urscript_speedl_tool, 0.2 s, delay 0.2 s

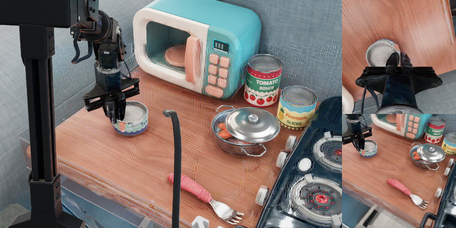R -99 513 639, 0 100 -1, -85 0 -53, 5. Camera 552, 0 63 78, 100 0 0

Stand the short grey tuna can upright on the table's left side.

speedl(in_tool([0.005, -0.006, 0.003, 0.01, -0.03, -0.01]), a=5)
rq_move(255)
